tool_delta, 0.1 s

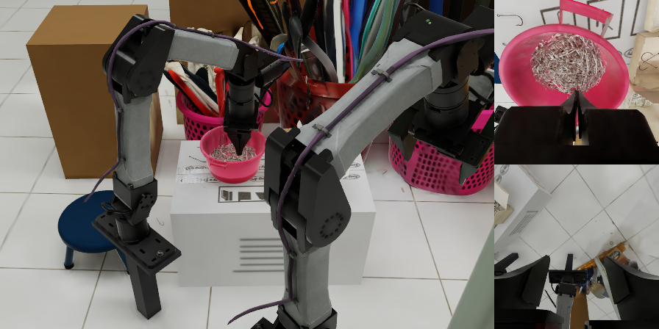R 296 499 635, 34 87 35, 73 -1 -68, 87. L -19 730 984, -1 97 23, 99 4 -12, 1. Camera 806, 0 62 78, 100 0 0

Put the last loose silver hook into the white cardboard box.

R500500500 L504502475497504498499
